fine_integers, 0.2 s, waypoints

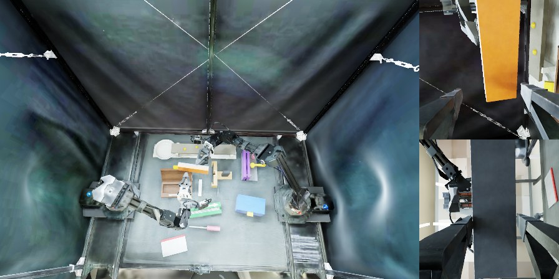R 148 54 199, -80 60 6, -8 0 -100, 46. L 75 100 224, 98 -10 -17, -17 4 -99, 62. Camera -218 -1 1239, 44 -1 -90, 2 -100 2
14820,5371,19895,-14115,-6634,7767,4582,7509,9978,22392,-12604,14221,-11781,6185

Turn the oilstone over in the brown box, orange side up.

14676,5392,20466,-13835,-6657,7723,0,7222,9686,22263,-12365,13907,-12167,6240
